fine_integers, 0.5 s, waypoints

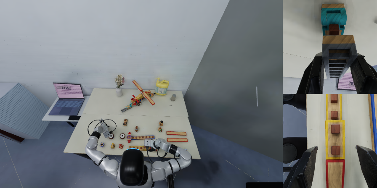R 189 -93 75, 2 50 -87, 100 -2 1, 51. L 356 334 70, 40 29 -87, -57 82 1, 31. Camera -57 -44 1066, 65 2 -76, 3 -100 -1
18919,-9283,7459,-19488,-19147,-5289,5083,35572,33373,7026,-7802,25212,2280,3120

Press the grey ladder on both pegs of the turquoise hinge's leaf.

18898,-9294,7433,-19481,-19152,-5275,5178,35726,33177,6532,-7897,25176,2222,0
